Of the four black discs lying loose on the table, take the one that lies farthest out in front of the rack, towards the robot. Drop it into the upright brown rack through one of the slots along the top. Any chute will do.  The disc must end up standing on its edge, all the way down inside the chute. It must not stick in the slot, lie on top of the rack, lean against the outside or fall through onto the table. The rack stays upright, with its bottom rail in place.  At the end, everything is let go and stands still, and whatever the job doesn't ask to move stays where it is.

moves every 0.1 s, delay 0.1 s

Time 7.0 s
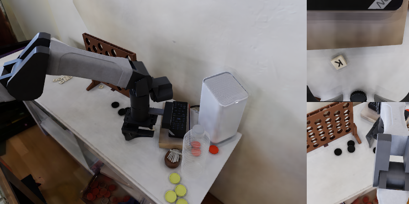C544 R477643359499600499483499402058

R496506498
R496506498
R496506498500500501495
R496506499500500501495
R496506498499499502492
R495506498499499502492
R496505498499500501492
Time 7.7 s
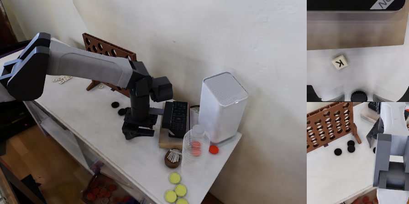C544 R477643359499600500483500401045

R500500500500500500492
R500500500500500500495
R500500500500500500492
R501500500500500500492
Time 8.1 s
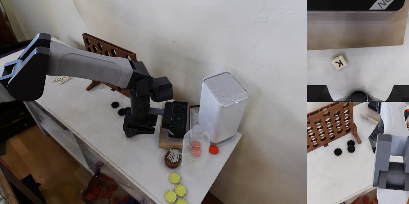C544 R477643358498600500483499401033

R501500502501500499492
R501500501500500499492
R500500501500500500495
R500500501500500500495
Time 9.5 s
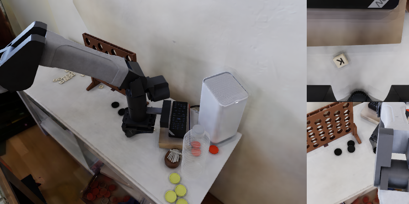C544 R475642358510599504488505401028

R497434513509487477500
R501424518511486474500
R501420521511486473500
R497422523512485474500
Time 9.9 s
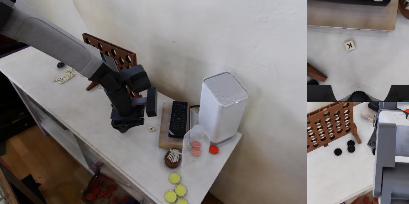C544 R472630360531594513502513401028

R491427523512485475500
R487430524512485476500
R485431524512485476500
R485430526512485475500
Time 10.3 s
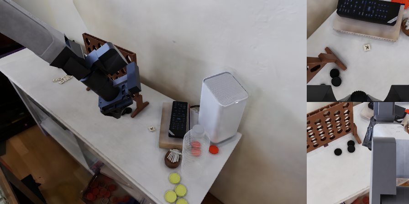C544 R468617365550583526518519404028

R484431526512484475500
R482432526511484475500
R482435526511484475500
R481436525511484476500
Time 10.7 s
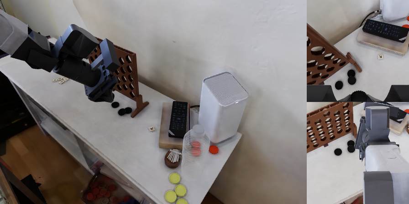C544 R463605370562569538534521408028

R481439525511484476500
R481441525511484476500
R482444525511484476500
R481446524511484476500
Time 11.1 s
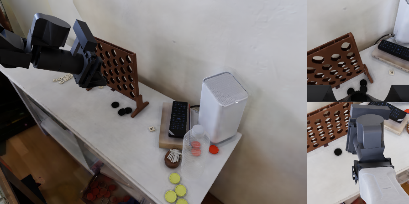C544 R459594377570549553550519416028

R483449523510484476500
R484452522510484476500
R486455522510484476500
R487459521509484476500
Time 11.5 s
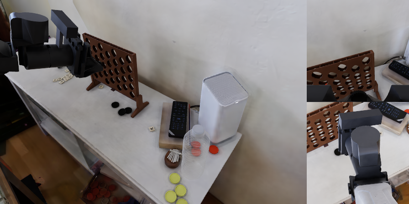C544 R457584383572525565564513424028

R489469519507485480500
R490482515504487485500
R490488513503488488500
R492485511503489488500
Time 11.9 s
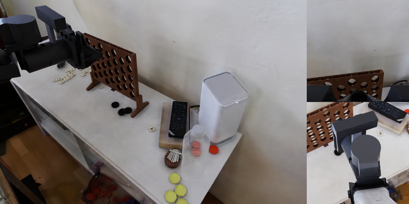C544 R457579388567506574574504433028

R492484508503491491500
R492485506502493494500
R492484504502495496500
R493483503502496496500
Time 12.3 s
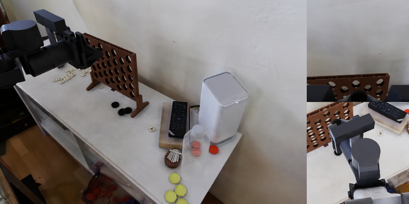C544 R457579389564504576576503436028

R494483503502496496500
R494483502502496496500
R495483502502497496500
R496483502502498496500
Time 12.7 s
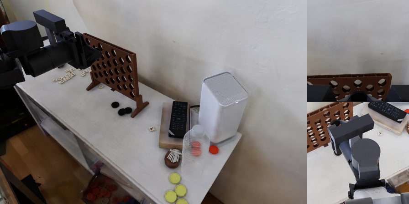C544 R455578390562504578578503438028

R499484501502499496500
R500490500
R500496500
hold
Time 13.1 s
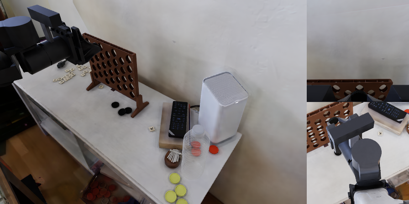C544 R455575390561501579579501439028

hold
R510497510
R517495518501501499500
R519493519
R520497521501501499500
R520503519
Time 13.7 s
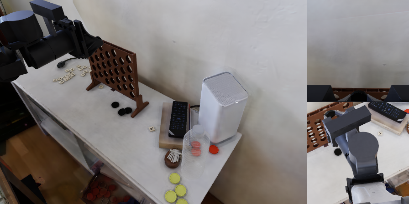C544 R458571394560497580580500440028

R521506518500502501500
R519504516
R516505514
R514506512
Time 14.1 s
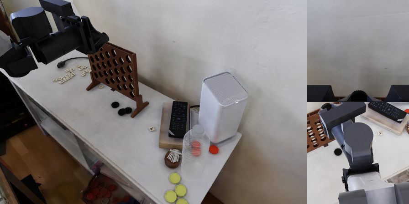C544 R462570398560496580580499440028

R514509511499502502500
R514512511498502503500
R513513511498502503500
R512512511499502502500
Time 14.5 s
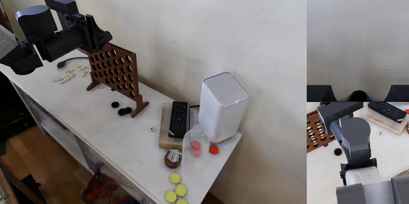C544 R464571400560497580580500440028

R511510509499502502500
R510510507499502502500
R509508506
R509508506
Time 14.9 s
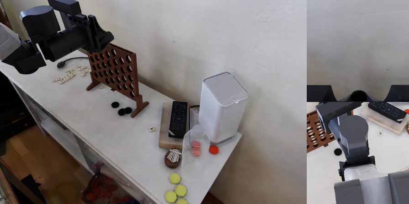C544 R464571401560497580580500440028

R508509505
R508508505
R506507504
R504504502
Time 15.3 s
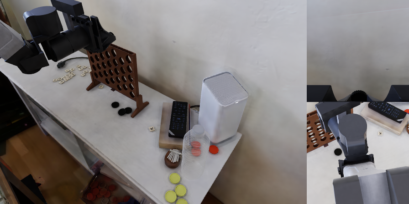C544 R466573402561499579579500439028

R502501501
hold
hold
hold
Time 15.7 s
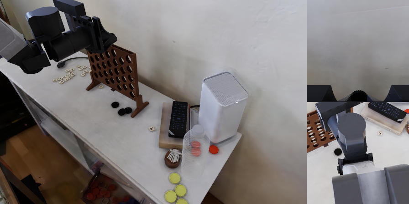C544 R466573403562499579579500438028

R500504500
R500508500499500501500
R500510500499500502500
R500505500
R499504500
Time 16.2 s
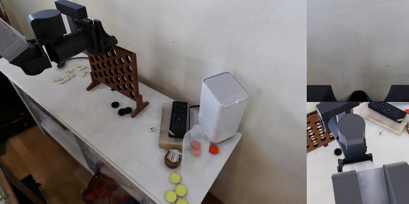C544 R466576403562501579579501438028

R499506500499500501500
R499508500
R500506500
R500503500
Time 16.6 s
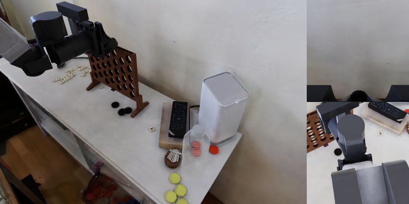C544 R466578403562502579579501438028

hold
hold
hold
R500499499500500500516
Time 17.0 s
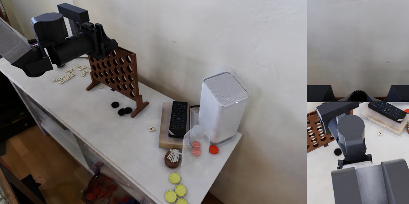C544 R466579403562503579579502438028

R500499499500500500516
R500499500500500500510
hold
hold
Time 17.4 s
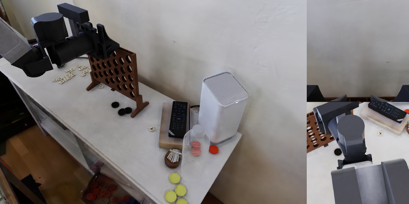C544 R466579403562503579579502438045

hold
hold
R500490500501500498500
R500480500502500496500
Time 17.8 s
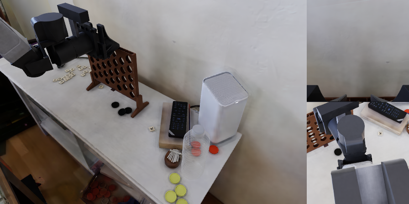C544 R466579403562503579579502438045

R491478488500500498500
R482476476498500501500
R480476476
R479486473493500504500
R477500470487499510500
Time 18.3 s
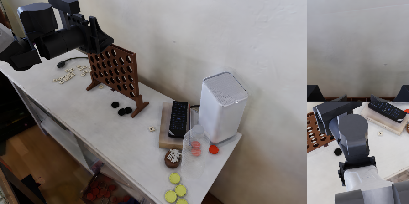C544 R462573398562508578578502437045

R473503466485498511500
R475495468487498507500
R478495474490498504500
R481498479492497503500
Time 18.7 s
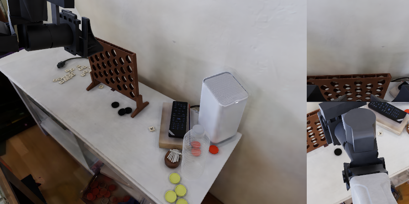C544 R455574388560530574578502437045

R484502481494498503500
R486502482495498503500
R487500485496498502500
R488500487497498502500
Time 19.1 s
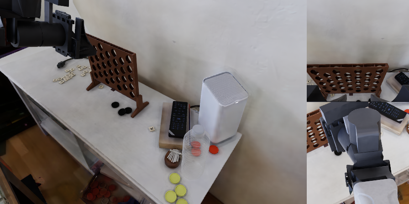C544 R451575384557539572578501438045

R490499489
R490499489498499501500
R489500489498499502500
R490500489498499502500
